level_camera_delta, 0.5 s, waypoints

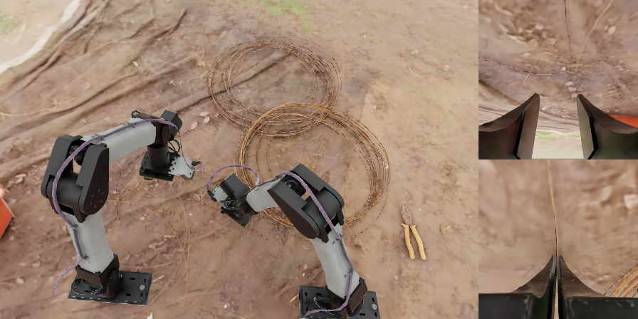R 28 944 362, -25 95 20, 53 -4 85, 2. L -269 786 462, -14 99 1, -15 -1 -99, 43. Camera 1157, 2 84 55, 100 -3 0

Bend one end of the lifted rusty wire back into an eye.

R500467500500499500498 L500500500500500500498
